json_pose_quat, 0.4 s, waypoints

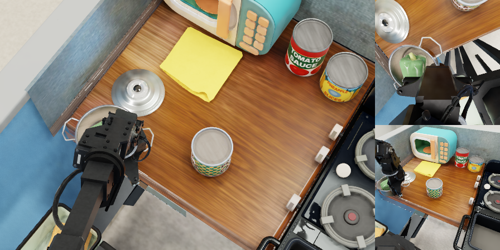R 179 110 56, 3 16 -99, -44 -89 -16, 7. Camera 1 -142 840, 33 24 -91, 58 -81 0
{"arm": {"position": [0.179, 0.110, 0.056], "rotation": [0.082, -0.971, 0.225, 0.002], "gripper": 0.007}}

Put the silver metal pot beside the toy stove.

{"arm": {"position": [0.222, 0.071, 0.103], "rotation": [0.093, -0.962, 0.254, -0.022], "gripper": 0.000}}
